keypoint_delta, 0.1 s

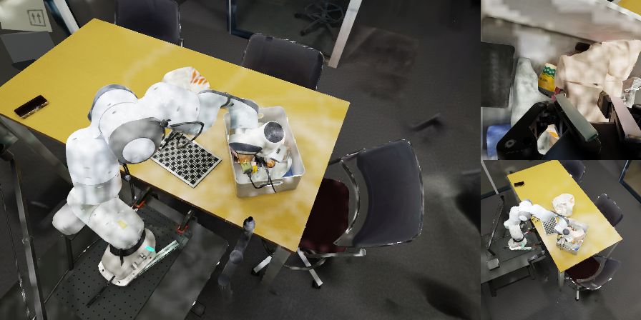R 74 997 661, -12 92 37, -29 -39 87, 45. Camera 1123, 1 84 54, 100 -2 0

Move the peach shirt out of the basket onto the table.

R503404504488485536512516467
